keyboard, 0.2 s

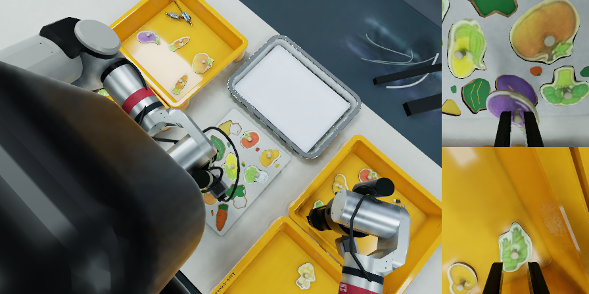R 278 811 -5, 0 100 0, -97 0 -26, 22. L -59 800 132, 3 99 12, -77 10 -64, 10. Camera 855, 0 98 22, 100 0 0

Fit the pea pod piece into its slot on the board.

R> f4 L> d1 f3 x10
